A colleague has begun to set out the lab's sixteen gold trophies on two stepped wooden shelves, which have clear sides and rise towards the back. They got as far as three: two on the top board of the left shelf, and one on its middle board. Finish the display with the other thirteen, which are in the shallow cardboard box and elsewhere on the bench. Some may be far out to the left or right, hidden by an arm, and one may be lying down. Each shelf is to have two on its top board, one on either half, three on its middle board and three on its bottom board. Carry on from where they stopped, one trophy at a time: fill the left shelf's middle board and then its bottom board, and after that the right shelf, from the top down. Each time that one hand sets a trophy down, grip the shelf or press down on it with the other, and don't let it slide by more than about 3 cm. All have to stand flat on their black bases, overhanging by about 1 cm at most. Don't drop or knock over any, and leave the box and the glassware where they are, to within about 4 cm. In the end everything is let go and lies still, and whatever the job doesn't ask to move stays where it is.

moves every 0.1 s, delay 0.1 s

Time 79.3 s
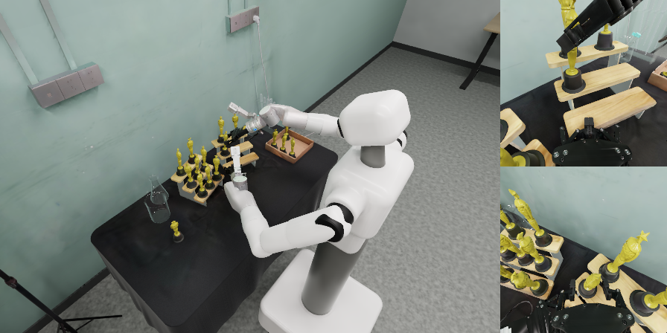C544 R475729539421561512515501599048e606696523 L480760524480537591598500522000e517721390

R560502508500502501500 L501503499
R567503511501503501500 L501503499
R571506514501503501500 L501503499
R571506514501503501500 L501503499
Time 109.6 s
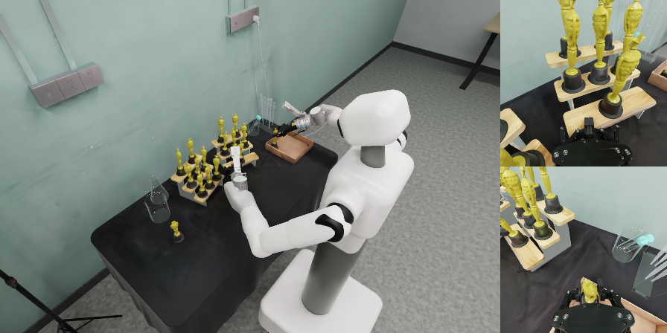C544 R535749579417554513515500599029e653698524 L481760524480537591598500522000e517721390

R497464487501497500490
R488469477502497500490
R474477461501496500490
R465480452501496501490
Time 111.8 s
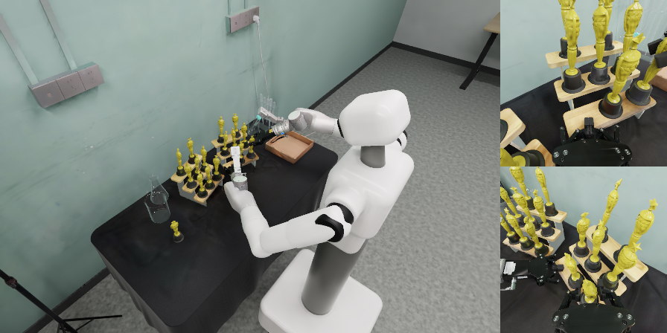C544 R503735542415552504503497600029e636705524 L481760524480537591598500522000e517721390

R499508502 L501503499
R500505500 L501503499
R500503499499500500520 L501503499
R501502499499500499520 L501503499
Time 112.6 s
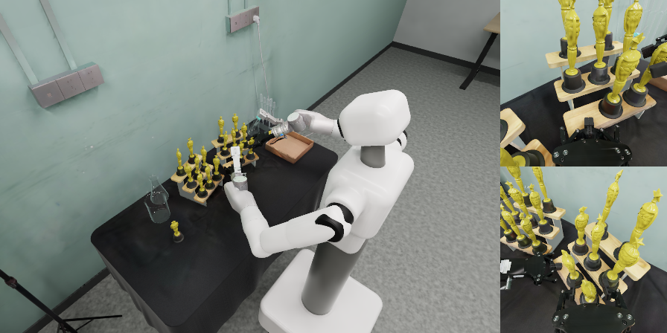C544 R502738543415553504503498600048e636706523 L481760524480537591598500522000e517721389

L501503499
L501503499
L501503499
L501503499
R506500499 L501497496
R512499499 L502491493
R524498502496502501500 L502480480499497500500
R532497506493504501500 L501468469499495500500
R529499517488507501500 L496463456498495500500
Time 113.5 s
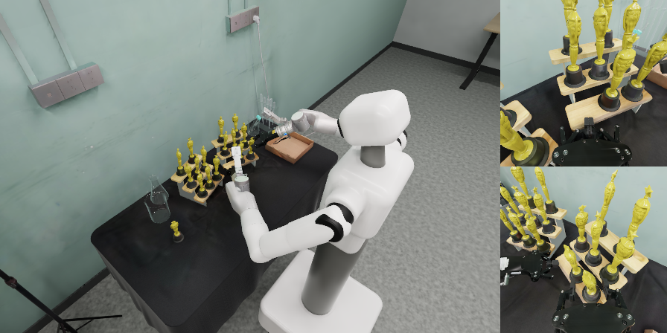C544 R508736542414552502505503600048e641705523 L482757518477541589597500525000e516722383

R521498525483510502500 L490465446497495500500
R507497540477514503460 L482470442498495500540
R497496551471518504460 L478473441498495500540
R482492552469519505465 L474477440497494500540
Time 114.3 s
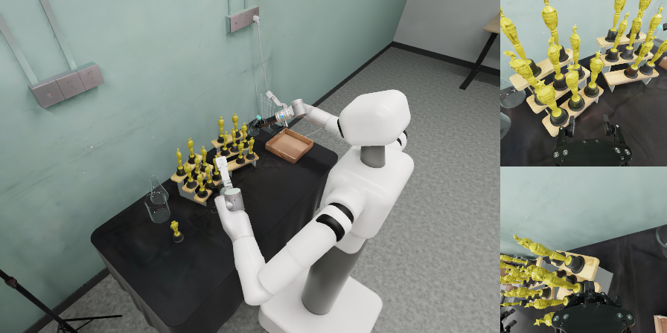C544 R504734572412547503538568563000e625708522 L468741471467551579592500539051e513712344

R469502502488507502500 L468484442497495500500e506472460
R480505500494504501500 L467486442497495499500
R489505500 L466486443497495499500
R497504501 L463488443497495500500
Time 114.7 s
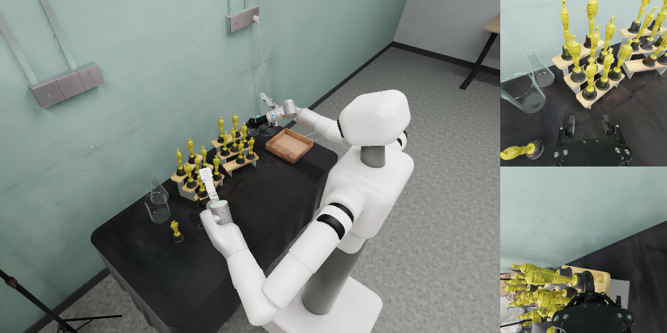C544 R494735572411545503541577549000e613707520 L456737447464556574589499545052e515700328

R499502500 L462491444496495500500
L462496450496496500500
L463498458497497500500
L468502469498497499500
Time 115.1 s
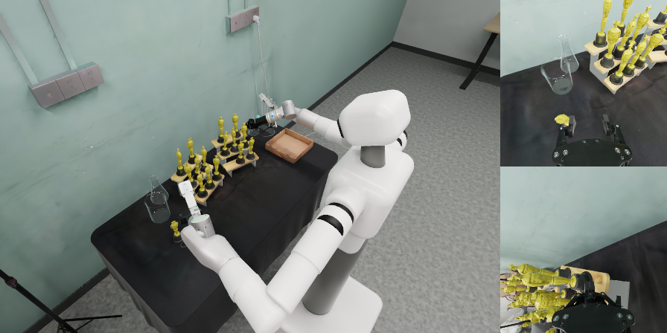C544 R493735572411545503541577549000e612707519 L442735425461561569587500550052e517686319

L472503478498498500500
L482502491
L489500500
L495497504
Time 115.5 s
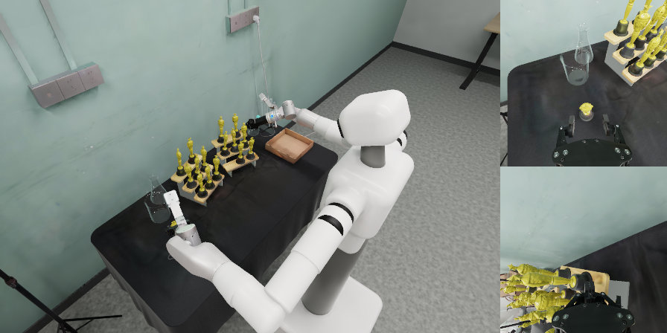C544 R493735573411545504541577549000e612707519 L433739416460564566586500552052e516685320

L498494504
L499493504
L499494504
L499494504
L500494504
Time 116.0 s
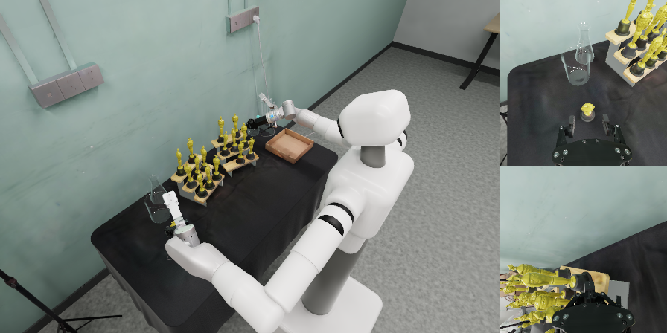C544 R493735573411545504541577549000e612707519 L432739416460564566586500552052e516686320

L500495503
L500496502
L499498501
hold
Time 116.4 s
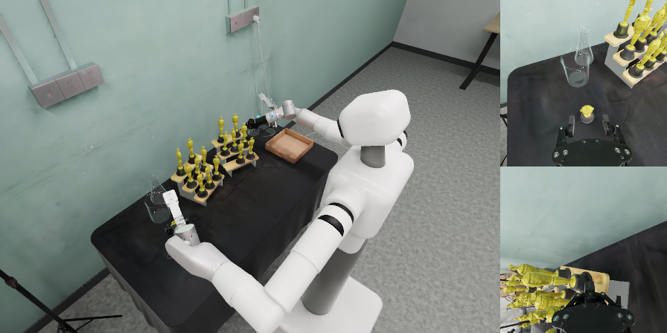C544 R493735573411545504541577549000e612707519 L432738417460563567586500551052e516686320

hold
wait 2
R499503501 L501505499
R498506501 L502510498
R497509501499500500500 L502521498
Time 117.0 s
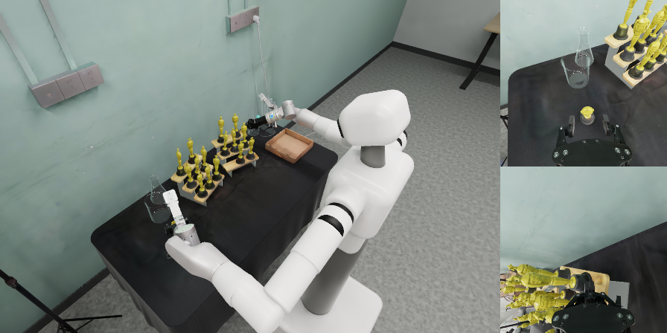C544 R493736573411545504541577549000e612706519 L432738417460562567586501551052e516687320

R497509501 L501527500
R499507501 L497527510
R500506501 L491521520
R501506500 L489514524
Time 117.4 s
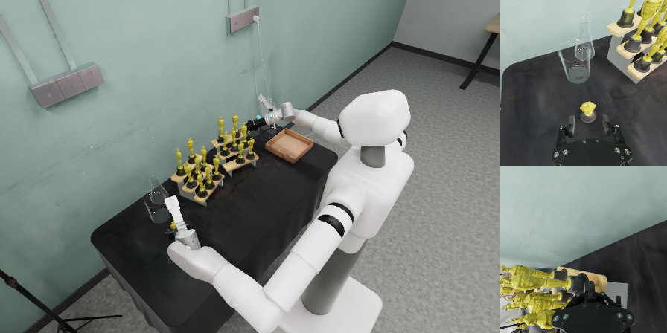C544 R492739573411545503541577549000e610706519 L431748419460563566586501551052e516692323

R501505500 L490511522
R501504499 L493509515501499499491
R502504500 L497507509501499499491
R502503500 L498503503500500500460
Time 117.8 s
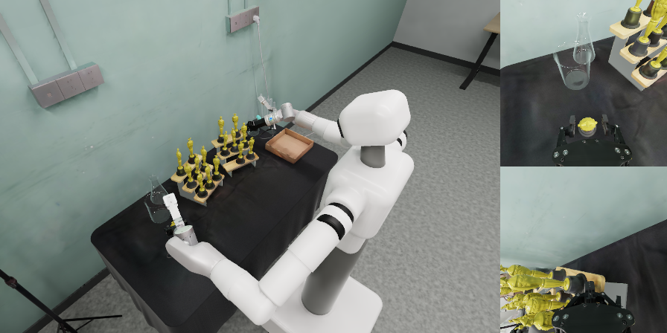C544 R492740573411545504541577549000e610706519 L427753426460563567586500552046e513700331

R501502500 L499500501500500500460
R501503500 L500499500500500500469
R501502500 L500500500500500500473
R501502500 L500500500500500500473
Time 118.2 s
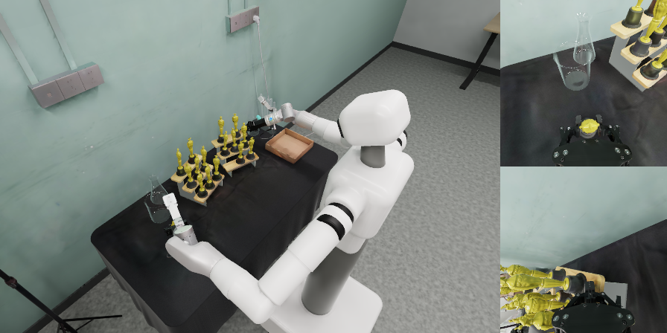C544 R492740573411545503541577549000e610706519 L427753426460563567586500552028e513700331

R501502500 L500500500500500500473
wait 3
L502494502
L503489504
L513480514500501500490
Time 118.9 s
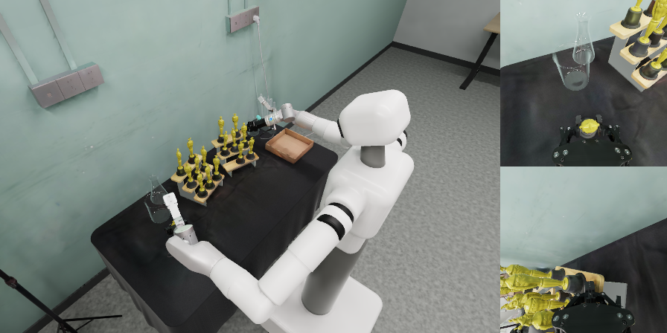C544 R492740573411545503541577549000e610706519 L428752427460563566586500552028e513700331

L522475523500502500490
L532473535501504500490
L538474541501504500490
L543476547501504500490
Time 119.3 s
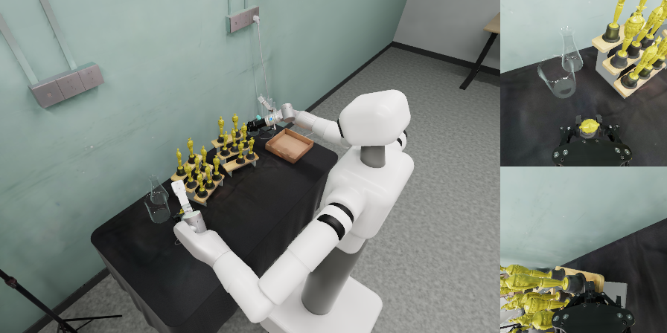C544 R492740573411545503541577549000e610706519 L437744437462564567587500550028e512701333

L543477549501505501490
L542480551502505500490
L542483552502505500490
L541486554502505500490
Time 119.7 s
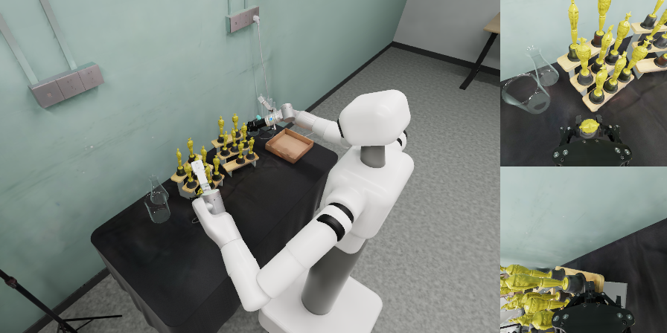C544 R492740573411545503541577549000e610706519 L453736456465564569589500546028e511707342

L540487555502506500490
L538489557501506500490e491506543
L536490557501505500490e491501545
L532492558501506500490
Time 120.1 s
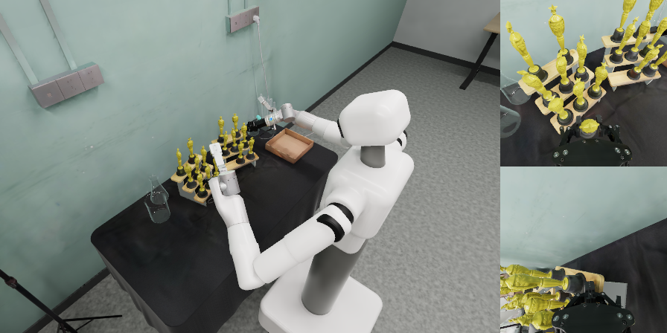C544 R492740573411545503541577549000e610706519 L468732478470563572592499540028e508713359

L531495559501506500490
R501501500 L525496560501506500490
R501503499 L523497562501507500490e494484549
R501503499 L513499557501506501490e492477543
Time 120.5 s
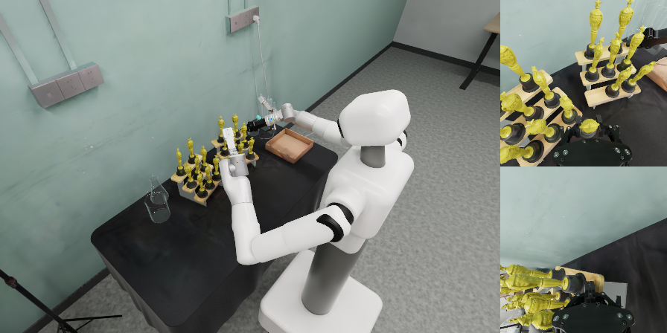C544 R492740573411545503541577549000e610706519 L478731502476562575595498532028e507712379

R501503499 L506501550500506501490
R501503499 L498504539500504501490
R501503499 L495506531500503501490
R501503499 L495508518
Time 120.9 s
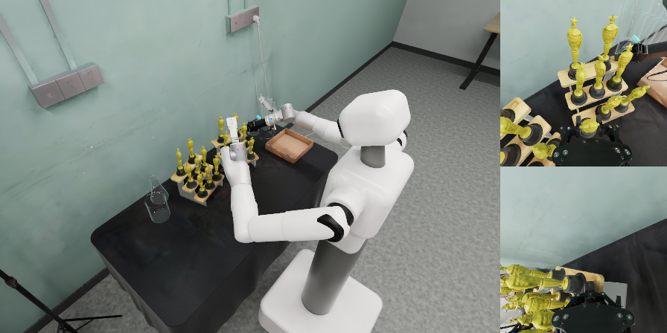C544 R492740573410544503540577549000e611706519 L480732521482561577597499524028e505705393

R501503499 L496508509
R501503499 L499504504
R501503499 L500502501
R501503499
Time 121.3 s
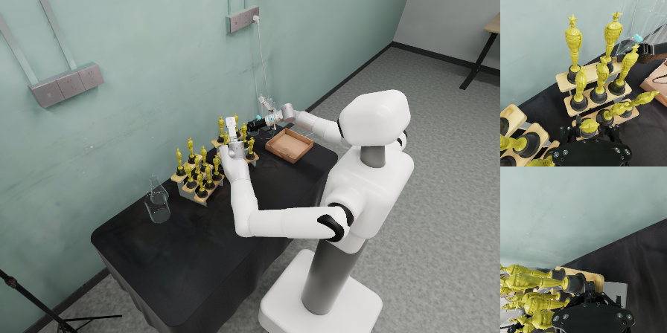C544 R492740573410544503540577549000e611706519 L479734524482561577597499524028e505703397

R501503499
R501503499
R501503499
R501503499
R501503499
R501503499 L499504502
R502504499 L499507503
R501504499 L499509503
R501504499 L499509503
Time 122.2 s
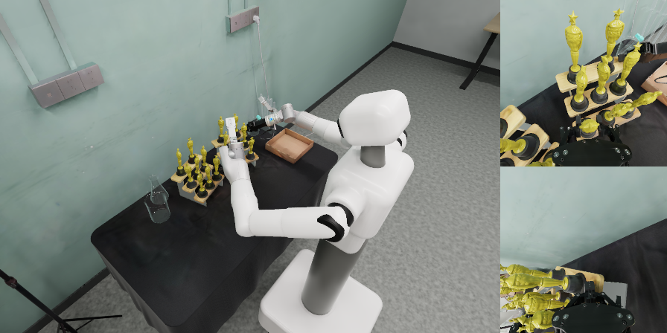C544 R492740573410544503540578549000e611706519 L478736525482561577597499524028e505703398

R501504499 L499508502
R501504499 L500506501
R501504499 L501504500500501500521
R501504499 L501503499500501499521
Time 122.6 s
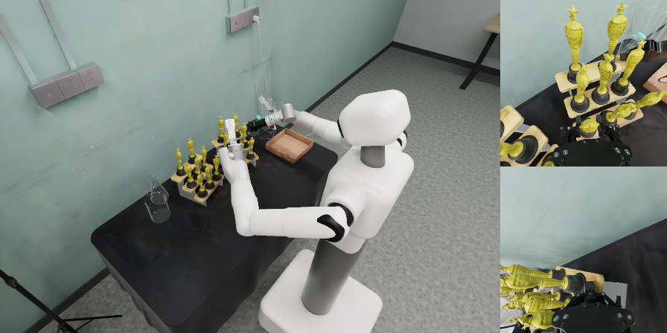C544 R492740573410544503540578549000e611706519 L478738526482561577597499523029e506703398

R501504499 L500502499500500499518
R501504499
R501504499
R501504499
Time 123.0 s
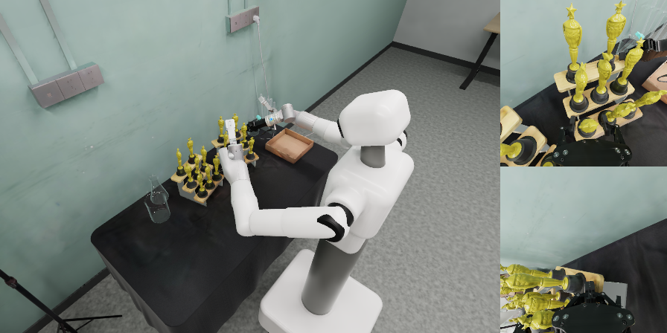C544 R492740573410544503540578549000e611706519 L478739526483561578597499523048e506703398

R501504499
R501504499
R501504499
R501504499
R501504499
R503496500 L502500494
R505489502 L504499488
R516473504 L509494477499499500500
R525459506 L513488469
R530461507 L514477473
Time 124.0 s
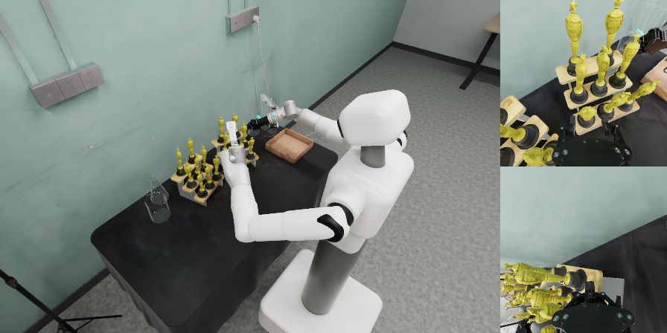C544 R497735574412547503542577548000e615707520 L481737519482562577597499524048e505706393

R530470506 L512470478
R522481503500500501540 L509467486501501501522
R514486502500500501540 L507470491501501501522
R505491499501500501540e512494505 L504479495501501500514e491487495
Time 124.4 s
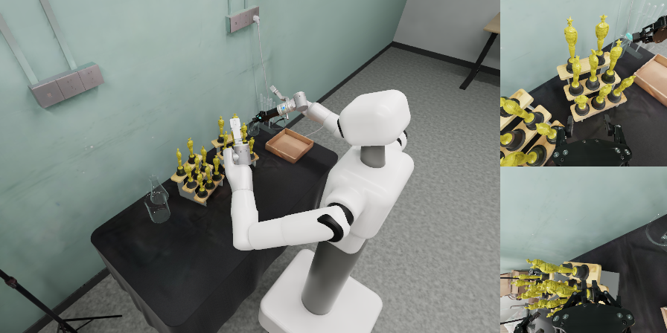C544 R508726576411546503542577548020e624707522 L485726511482562577597499524062e504707386

R500493499501500501540e509492506 L502484498e489484495
R499495500501499500528 L497493498
R497492500501499502515 L500496501
R497492500
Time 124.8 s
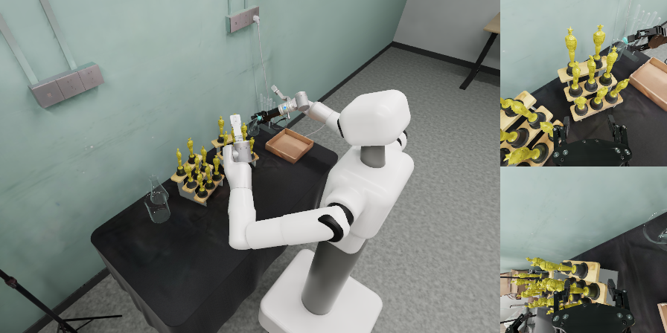C544 R509726576411546503542577548068e626706523 L486722510483561577597498523070e501703384

R498494500
R498495500
R499496500
R499497500
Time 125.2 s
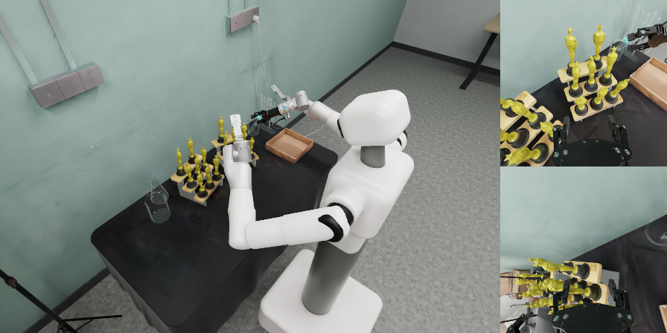C544 R509724576411546503541577548070e626706523 L486721510483561577597498523070e501703384

hold
hold
hold
hold
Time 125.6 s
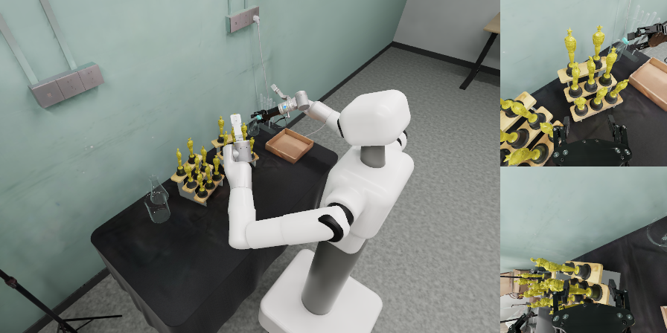C544 R508724576411545503541577549070e626706523 L486721510483561577597499523070e501703384

hold
hold
hold
hold
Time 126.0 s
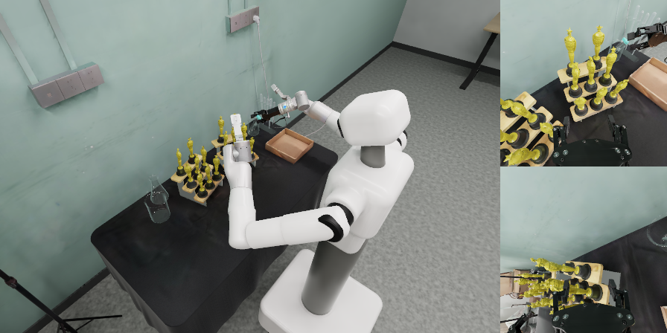C544 R508724576411545503541577549070e626706523 L486721510483561577597499523070e501703384

hold
hold
hold
hold
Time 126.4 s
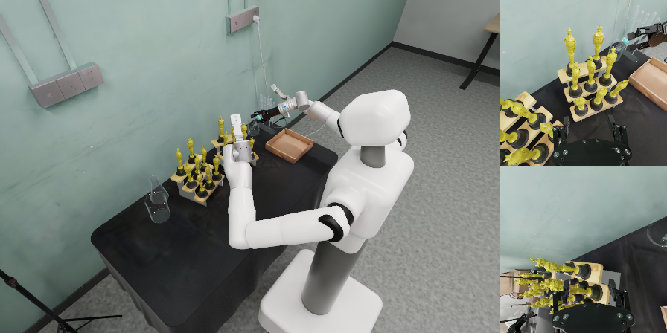C544 R508724576411545503541577549070e626706523 L486721510483561577597499523070e501703384

hold
hold
hold
hold
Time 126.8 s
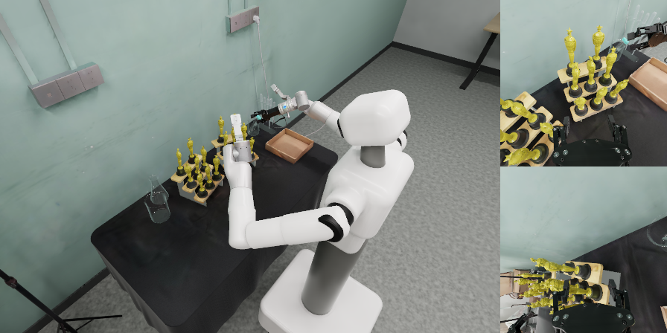C544 R508724576411545503541577549070e626706523 L486721510483561577597499523070e501703384

done
